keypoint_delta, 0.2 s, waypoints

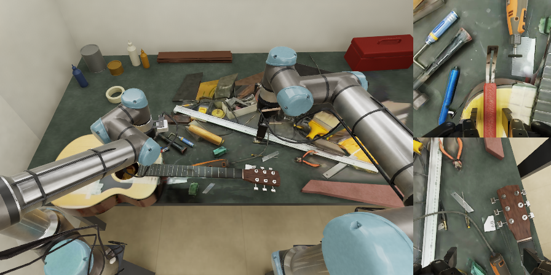R 186 707 510, -3 100 -8, -31 -9 -95, 88. L -253 838 508, -4 100 -3, 16 -3 -99, 36. Camera 954, -2 83 56, 100 2 0

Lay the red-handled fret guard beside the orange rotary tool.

R500500500500500500500500500 L501504499500500505501500496
